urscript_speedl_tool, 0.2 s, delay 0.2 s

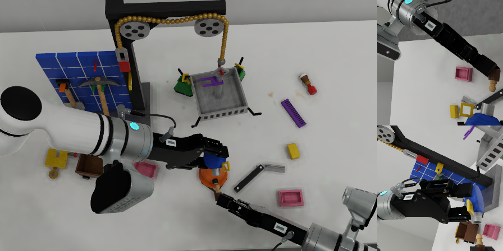R 60 687 160, -87 17 45, 32 91 26, 11. L 37 666 230, 78 62 7, -61 78 -14, 42. Camera 794, 0 92 40, 100 0 0

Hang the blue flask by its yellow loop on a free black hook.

speedl(in_tool([0.010, 0.007, 0.006, 0.02, 0.02, -0.06]), a=5) # right
rq_move(255) # right
speedl(in_tool([0.000, 0.000, 0.000, 0.00, 0.00, 0.00]), a=5) # left
rq_move(135) # left
